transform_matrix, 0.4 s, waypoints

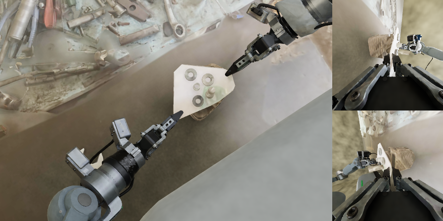R 244 -211 104, -2 87 -50, 4 -50 -87, 8. L 227 -72 100, 19 -92 -34, 6 -33 94, 7. Camera 110 36 1178, 13 -8 -99, -55 -84 0
right matrix: 0.999 0.036 -0.023 0.244 0.038 -0.499 0.865 -0.211 0.019 -0.866 -0.500 0.104; gripper: 0.008
left matrix: 0.980 0.058 0.192 0.227 0.200 -0.333 -0.922 -0.072 0.010 0.941 -0.337 0.100; gripper: 0.007

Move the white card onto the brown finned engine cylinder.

right matrix: 0.999 0.036 -0.023 0.244 0.038 -0.499 0.866 -0.211 0.019 -0.866 -0.500 0.104; gripper: 0.021
left matrix: 0.980 0.059 0.192 0.227 0.200 -0.333 -0.921 -0.072 0.010 0.941 -0.338 0.099; gripper: 0.021
